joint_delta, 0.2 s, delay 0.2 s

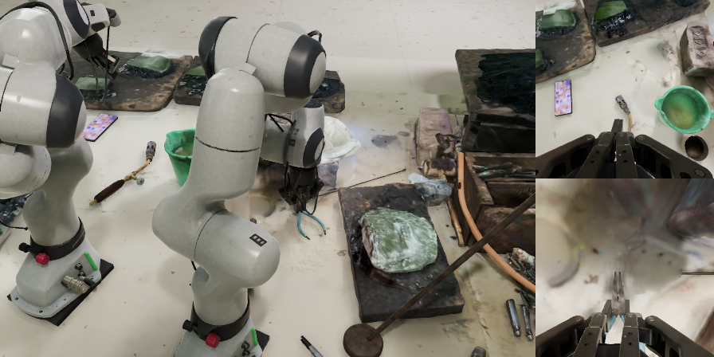R joints -6 18 7 -141 -7 158 -42, 469 -207 23, -2 0 -100, 76 -65 -1, 19. L joints 51 -52 -26 -156 -42 126 50, 400 348 358, 47 0 -88, -2 -100 0, 1. Camera -484 -583 1000, 68 34 -65, 45 -89 0

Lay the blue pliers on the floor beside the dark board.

R504520493514502515483481 L500500500500500500500499
